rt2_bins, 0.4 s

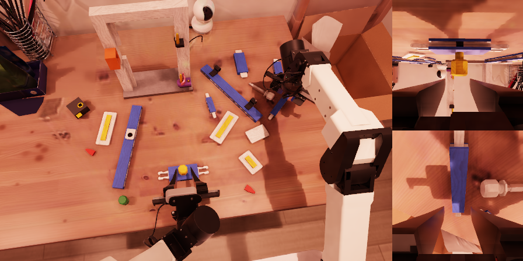R 539 -372 45, 22 -25 -94, 74 68 -1, 37. L 328 -2 66, 94 -4 -34, 4 100 -1, 39. Camera 152 -4 752, 40 -7 -91, -16 -99 0

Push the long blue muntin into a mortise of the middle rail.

0 128 128 127 128 128 128 151 128 128 128 128 128 128 144
